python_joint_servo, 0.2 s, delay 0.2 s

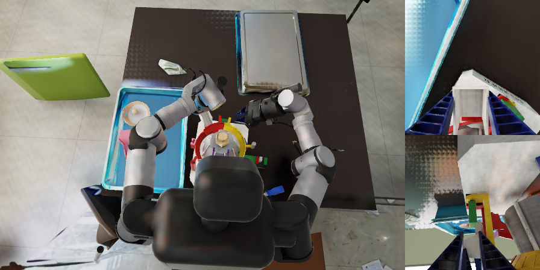R joints -61 -41 37 -51 -103 74 13, 487 -100 161, 5 66 -75, -99 11 4, 23. L joints -89 24 -65 -56 67 86 12, 511 54 181, 24 11 -96, 44 -90 1, 44. Camera -47 22 1341, 35 2 -94, 4 -100 -1
right.servo_j([-1.064, -0.716, 0.639, -0.895, -1.803, 1.290, 0.230])
right.gripper.move(0.023)
left.servo_j([-1.552, 0.427, -1.136, -0.980, 1.173, 1.497, 0.201])
left.gripper.move(0.044)

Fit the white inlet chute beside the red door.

right.gripper.move(0.024)
left.servo_j([-1.544, 0.434, -1.138, -1.018, 1.168, 1.504, 0.171])
left.gripper.move(0.000)
